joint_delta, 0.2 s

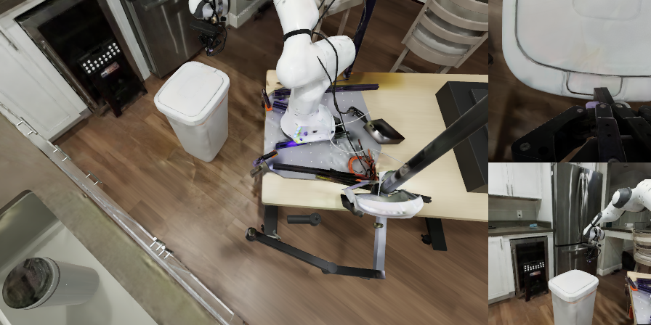R joints -61 59 11 -82 7 131 50, 443 -502 -238, 10 27 -96, 95 -32 2, 0. Camera 179 653 773, 3 -45 -89, -100 -7 0

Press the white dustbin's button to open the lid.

R499532496554513475530499
